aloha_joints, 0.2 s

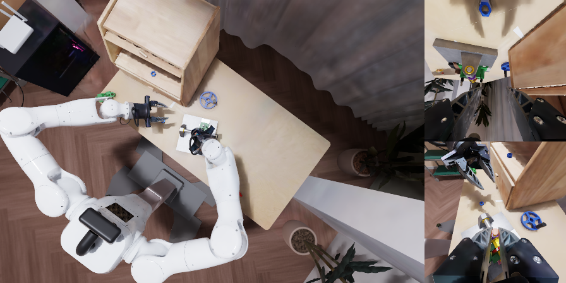R joints 20 -53 -42 -92 78 13 33, 462 -19 178, 8 63 -77, 99 -13 0, 11. L joints -19 -21 53 -108 102 4 10, 460 154 164, 54 -65 -53, 77 63 0, 46. Camera 429 -148 1280, 4 3 -100, 58 -81 0
[-0.329, -0.372, 0.925, -1.893, 1.782, 0.077, 0.176, 0.54, 0.349, -0.933, -0.727, -1.605, 1.366, 0.225, 0.571, 0.13]

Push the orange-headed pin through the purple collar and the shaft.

[-0.329, -0.372, 0.925, -1.893, 1.782, 0.077, 0.176, 0.55, 0.344, -0.933, -0.723, -1.605, 1.370, 0.224, 0.569, 0.00]
